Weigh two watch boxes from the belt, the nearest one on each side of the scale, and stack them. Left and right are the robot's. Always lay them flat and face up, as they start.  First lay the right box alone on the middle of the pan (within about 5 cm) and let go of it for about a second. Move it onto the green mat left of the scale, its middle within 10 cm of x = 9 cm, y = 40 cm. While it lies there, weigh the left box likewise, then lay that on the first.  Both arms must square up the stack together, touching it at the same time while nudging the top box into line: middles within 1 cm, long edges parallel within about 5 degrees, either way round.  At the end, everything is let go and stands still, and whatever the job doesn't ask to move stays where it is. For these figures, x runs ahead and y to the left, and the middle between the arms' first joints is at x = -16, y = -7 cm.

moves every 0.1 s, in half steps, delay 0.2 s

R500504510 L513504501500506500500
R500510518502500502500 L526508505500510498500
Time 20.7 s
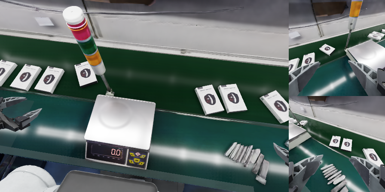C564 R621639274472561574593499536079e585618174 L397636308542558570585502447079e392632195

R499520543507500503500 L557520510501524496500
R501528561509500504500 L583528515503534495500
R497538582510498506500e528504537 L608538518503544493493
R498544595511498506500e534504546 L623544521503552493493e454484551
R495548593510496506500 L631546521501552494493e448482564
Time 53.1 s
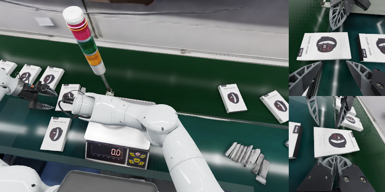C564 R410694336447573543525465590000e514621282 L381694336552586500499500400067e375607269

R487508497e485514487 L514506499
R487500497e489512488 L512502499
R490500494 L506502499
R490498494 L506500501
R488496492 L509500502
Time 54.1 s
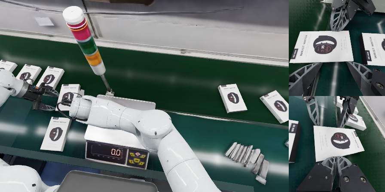C564 R408696336449574544526465590000e510624279 L383697336550586499500499400067e375607268

R481476486 L515482505
R481462479499496506500 L518468500
R486452474499496504500e520506506 L521458493
R486452474499496504500e517506504 L519460494503504497500
R485462477497498507500 L520466496502504498500
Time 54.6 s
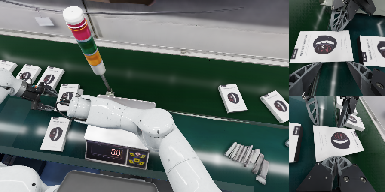C564 R409693335450575544526464590000e511624280 L383693334550587499501499400067e374605266

R484476483497498507500 L518478500
R483484487499498506500 L517488504503504495500
R483488487 L518494506503504495500
R483490487 L518494506
R483490487 L517496504
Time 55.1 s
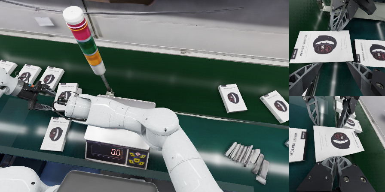C564 R409688333450574544526465590000e515624281 L384689333550587499500499400067e371602262

R483490489 L517496504
R483490489 L517496504
R483490487 L518496506
R490482482497496505500 L522488499
R495476477497496503500 L529482492
R508458461495496503500 L542464477
R520444449495496503500 L552450464501504496500
R532430438493494504500 L563434452503508495500
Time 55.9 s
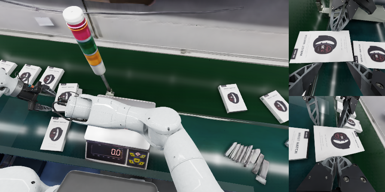C564 R411686331450575543525466590000e518624282 L386687330550587499500499400067e370601259

R540424430491494504500 L569426442503508497500
R546420431491494504500e569462526 L577426440503506497500
R550424430491494504500e569426536 L579430438502508498500
R567432443494492501500 L595438447503508495500
R581442448494494499500 L608446450503508495500
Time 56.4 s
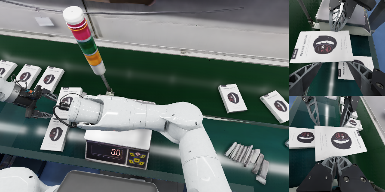C564 R424671316450579535524474594000e534622285 L398672316549587497498498400067e366592242

R596462459492496500500e598448501 L622466459503508495500
R604476469494494501500 L630480468503508495500e501484504
R609488473492496502500 L635488471501508496500e501492522
R609492473490496502500 L634494469499508496500
R611494474490496502500e611448454 L635494471499508494500
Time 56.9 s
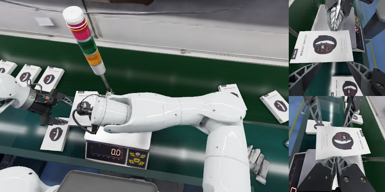C564 R449663305451583527519480596000e558608286 L424663306549587498495500400067e366588236

R611494474492498502500e606442442 L633492471499508494500
R604500478494498501500 L625498473501508496500
R593506478494498501500 L615504475501508496500
R564516482 L586514480501508496500
R536524488 L560524483499506496500
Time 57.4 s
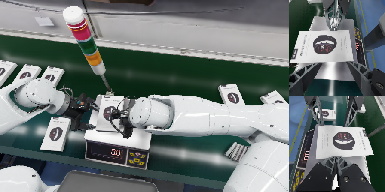C564 R479664300452585519517488598000e584598273 L453664301549587496493500400067e367594247

R512522489e508480490 L535524484
R498516492e498478502 L521520485
R493512495 L514516491
R491512498 L509516494
R496508499 L502510498
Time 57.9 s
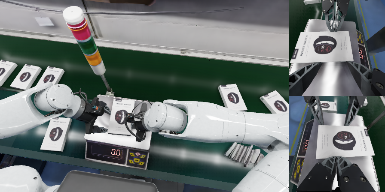C564 R488670298452586518517489598000e592594266 L462670300550587495491500400067e368599255

R504506499 L496504501
R512502499e507484492 L488500501
R520500498e510478488 L480500500
R516498499 L484500501
R506498501 L492502500
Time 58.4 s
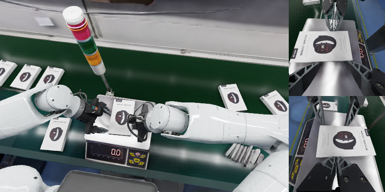C564 R489672298450585518516489598000e592593265 L461671300551586494489500401067e368599254

hold
hold
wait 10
R494504501498498500500 L506502501
R489506504 L512504499500498500500
R487504507500498498500 L516502499
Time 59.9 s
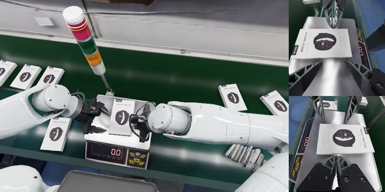C564 R490671298450585517516489598000e593592264 L460672300551586494490499401067e368598253

R487500505 L515500495
R488498503 L513498495
R490498502 L513498495
R490496502e492486510 L511496496
R490492500e492484510 L513492495
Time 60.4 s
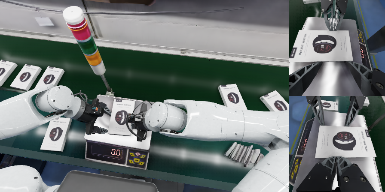C564 R487672298451586517515489598000e591592267 L462672300550586495491499400067e368599255

R490486500 L513486495
R491482498 L513480495
R485468497 L505464495
R479456496 L499452494
R480458500 L499456496
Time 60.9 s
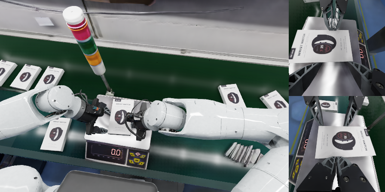C564 R487670298452586516515490598000e590589268 L462671299550587495492499400067e368599255

R482464500 L501464496
R485478499e493478506 L505476495
R488488501e493482504 L507486496
R491494498 L509492496
R491496498 L511492496
